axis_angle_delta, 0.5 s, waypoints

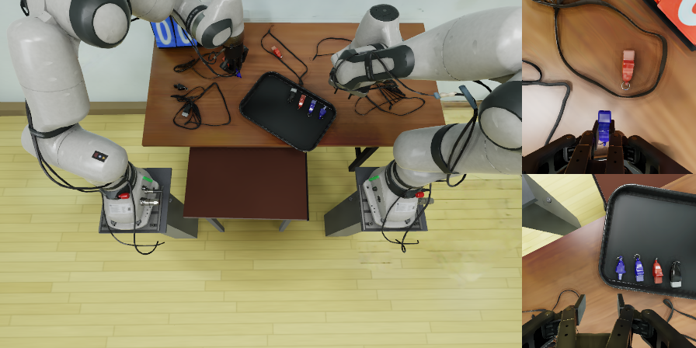R 313 -294 150, 1 1 -100, 42 91 1, 49. L 467 99 65, -1 0 -100, 73 -69 0, 17. Camera -275 14 1048, 30 -1 -95, -1 -100 1

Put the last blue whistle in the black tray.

right position: 0.0 0.0 0.0; rotation: -0.31 0.80 0.52 0.1; gripper: 4.8
left position: -2.3 -9.3 -0.2; rotation: -0.01 0.00 -1.00 33.3; gripper: 0.0
